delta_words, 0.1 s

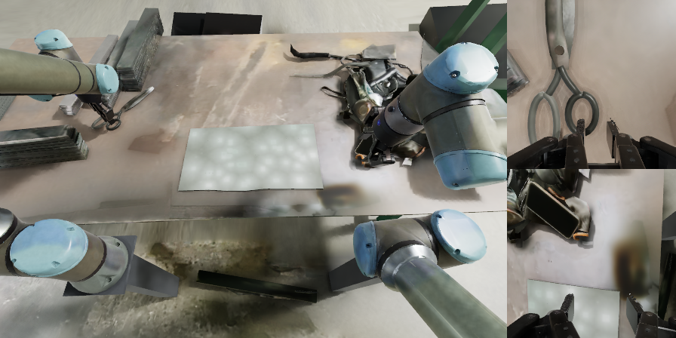R 290 514 373, 0 97 26, 2 26 -97, 60. L -551 691 637, 0 100 0, 82 0 -57, 26. Camera 745, 0 86 52, 100 0 0

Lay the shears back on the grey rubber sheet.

R right 0 close 1 L right 2 down 3 away 2 close 1
